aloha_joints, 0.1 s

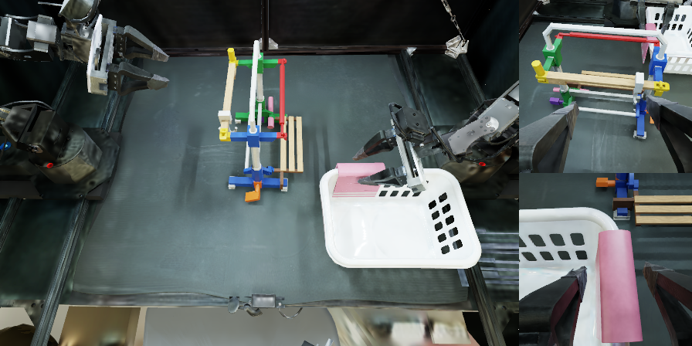R joints 36 -33 72 -88 29 111, -75 -197 122, -1 82 -57, 100 1 0, 48. L joints 0 -53 54 22 22 -25, 30 180 293, 13 -92 -36, -99 -15 4, 59. Camera -399 -5 674, 50 2 -87, 1 -100 -2
[-0.001, -0.933, 0.939, 0.377, 0.388, -0.444, 0.99, 0.634, -0.576, 1.257, -1.536, 0.510, 1.932, 0.80]

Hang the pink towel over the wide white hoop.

[-0.001, -0.933, 0.939, 0.377, 0.388, -0.444, 1.00, 0.634, -0.577, 1.257, -1.533, 0.511, 1.932, 0.73]
